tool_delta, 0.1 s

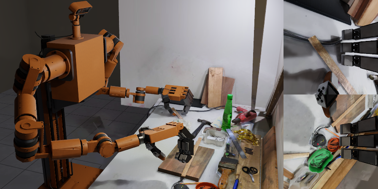R 122 732 1212, 9 98 -15, -87 15 48, 44, tips -133 -53 131, -142 -102 131, -120 -130 129, -98 -156 116. L 242 845 1962, -4 98 17, 89 -4 46, 42, tips -133 61 127, -137 109 125, -113 136 125, -89 160 115. Base. Camera 861, 0 34 94, 100 0 0

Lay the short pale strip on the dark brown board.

R500500500500500500499t500501501i500500500m501501500r500500500 L499500501501498500499t500501499i500499497m500500500r500500500 B500500500
